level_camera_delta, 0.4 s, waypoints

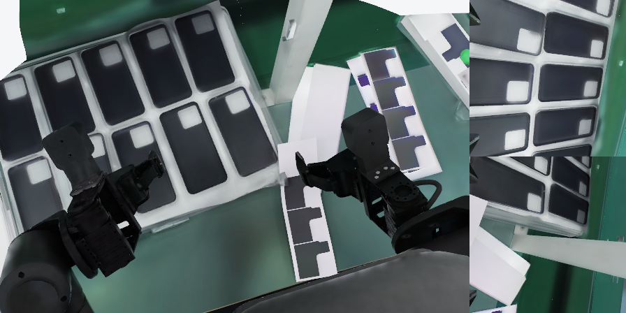R 150 707 194, -33 67 66, 88 -2 47, 104. L -185 721 147, -9 83 56, 91 -16 38, 104. Camera 865, 0 97 23, 100 0 0

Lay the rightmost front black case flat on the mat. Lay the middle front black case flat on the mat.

R431526490492505495484 L510518507456501487485
